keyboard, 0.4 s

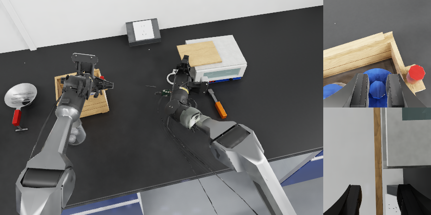R 90 679 664, 18 0 98, 1 100 0, 35. L -247 665 566, -12 71 69, 98 17 0, 16. Camera 778, 0 82 57, 100 0 0

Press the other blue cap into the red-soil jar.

R> x1 L> a8 f6 w1 i1 l6 x16
